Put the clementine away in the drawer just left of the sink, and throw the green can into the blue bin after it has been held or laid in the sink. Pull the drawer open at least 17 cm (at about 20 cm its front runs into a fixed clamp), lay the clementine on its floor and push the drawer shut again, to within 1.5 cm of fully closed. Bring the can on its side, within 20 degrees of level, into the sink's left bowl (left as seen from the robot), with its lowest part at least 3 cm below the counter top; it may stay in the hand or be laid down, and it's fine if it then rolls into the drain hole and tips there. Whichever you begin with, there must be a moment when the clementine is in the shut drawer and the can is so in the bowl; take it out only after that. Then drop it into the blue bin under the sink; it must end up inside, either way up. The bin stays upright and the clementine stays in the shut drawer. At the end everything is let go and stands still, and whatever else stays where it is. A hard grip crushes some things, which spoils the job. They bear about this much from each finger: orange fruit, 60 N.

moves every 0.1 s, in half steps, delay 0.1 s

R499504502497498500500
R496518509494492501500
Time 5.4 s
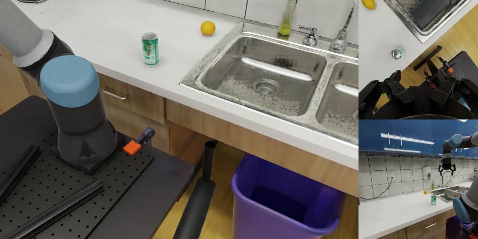C543 R481572454498600500530500405085

R490540520487482501500
R482566531477470501500
R470596545468456499500
R454626556458442496500
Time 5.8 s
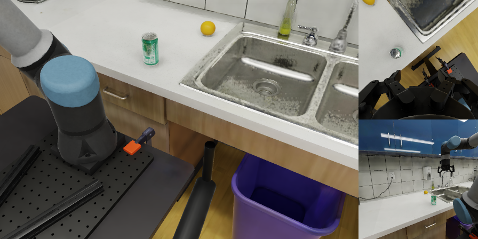C543 R480577457499600494538495408085

R437650565450430493500
R416672570443418490500
R394690571439408485500
R373702565437400478500
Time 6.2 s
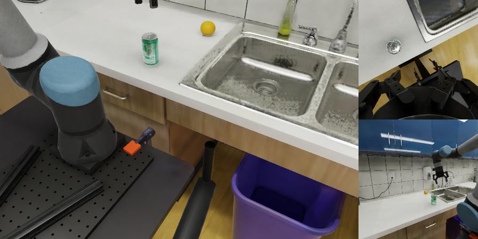C543 R473594465506596474562476426085

R394658546451420482500
R380662536451416476500
R368666525451410472500
R349678513449398465500
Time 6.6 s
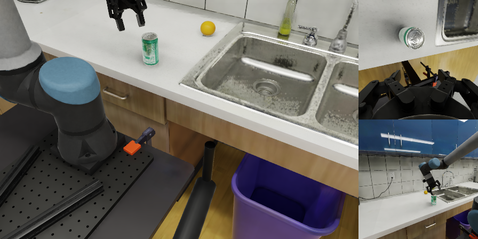C543 R459615472527587460580456460085

R337684499448388459500
R331682483452384455500
R336672467455384452500
R345656454461388452500
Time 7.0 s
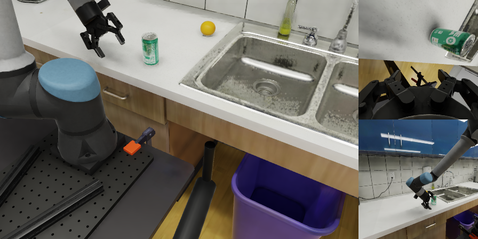C543 R439636473559572463579439508085

R361638445467396454500
R379618441474404458500
R400598444478418462500
R421576449482432470500
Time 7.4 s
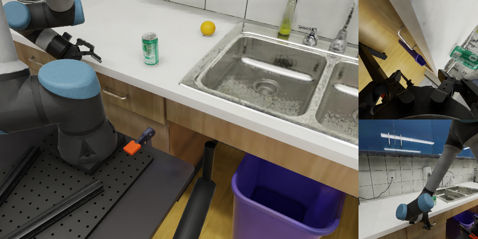C543 R423652467582555485555430546085

R445554460489450477500
R466534472493468485500
R481520481496482492500
R491510488496490495500
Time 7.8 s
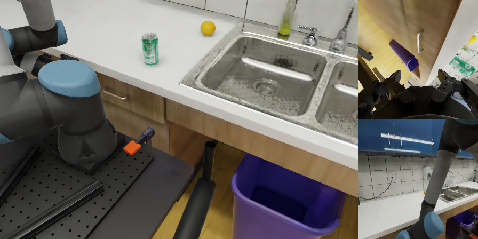C543 R416658463588547500539428558085

R497506490497496498500
R500504493
R502502494
R502502494
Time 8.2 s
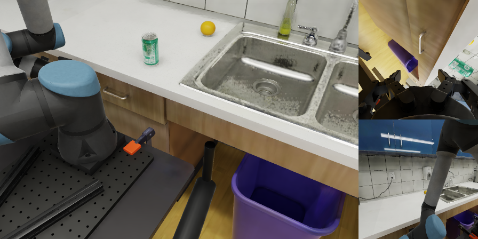C543 R416659463589547501537428559085

R502502497
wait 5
R504510505
R507520510499498502500
R511530515
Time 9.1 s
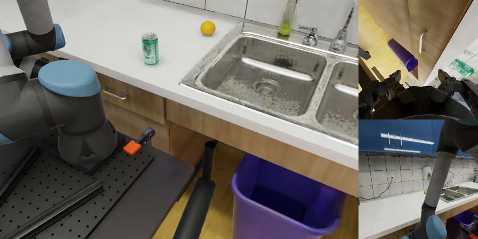C543 R416660462589546501537429560085

R514536518496498505500
R516540519496498505500
R517542520496498505500
R517542520496498505500
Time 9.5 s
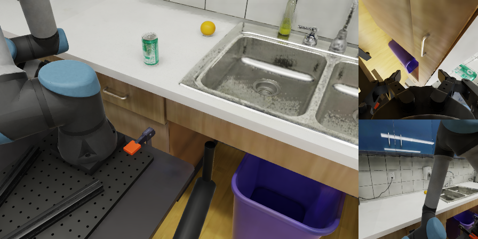C543 R418664464588548501537430561085

R517542520496498505500
R519542519496498505500
R519542519496498505500
R519542519496498505500
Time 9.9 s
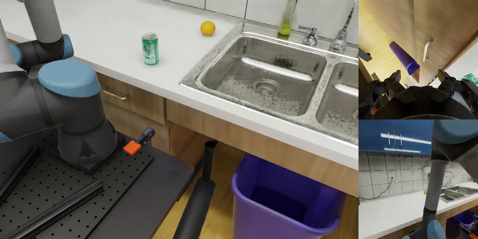C543 R420669467587549501538432563085

R520542520496498505500
R520542520496498505500
R520542520496496505500
R520542520496496505500
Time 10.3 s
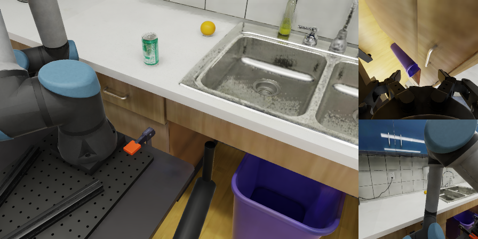C543 R422674469586551501538434564085

R517536517498498506500
R523534517
R528530513
R533530512
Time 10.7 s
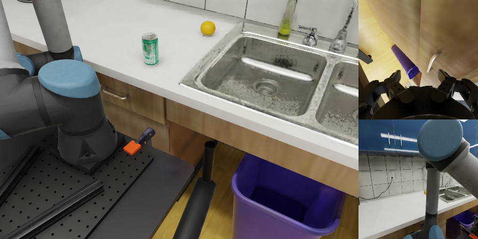C543 R424679471585553502539435566085

R539528511
R540528510
R533522509
R524524508
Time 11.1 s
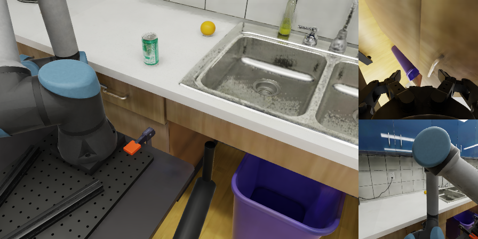C543 R428682472585553502539435566085

R515526506
R502520494498502499500
R493514482496502499500
R484508471494504498500
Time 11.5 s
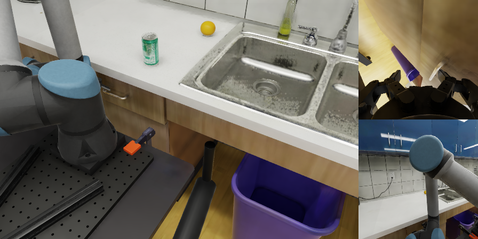C543 R430685472585553501539436566085

R479504465492504497500
R474502461491506498500
R472500457491506498500
R472500457491506498500
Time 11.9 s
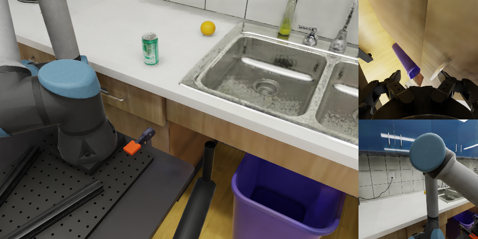C543 R428685468586552498539437567085

R472498460493506500500
R472498460493506500500
R472498460493506500500
R471498459491506498500
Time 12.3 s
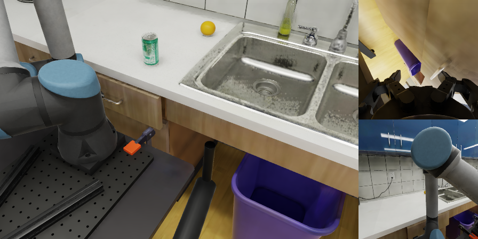C543 R425685463586551495540439569085

R476498468493506500500
R480498473
R483500480
R488490489
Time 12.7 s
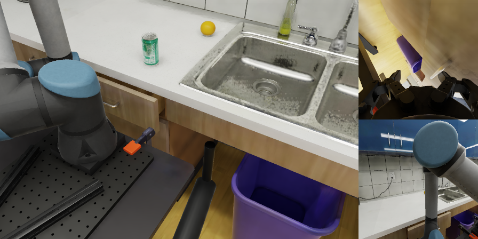C543 R422685459586550491541441570085

R494480495
R489468502
R482458507
R456446522490490500500
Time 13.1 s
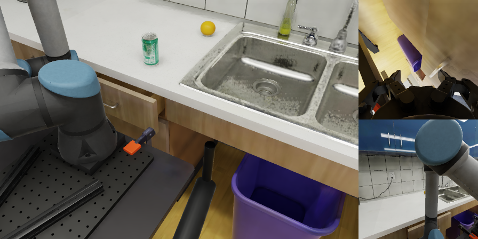C543 R422682458586550491541442570085

R431434536477482498500
R408426551465472497500
R393418558456468495500
R384416564452464495500
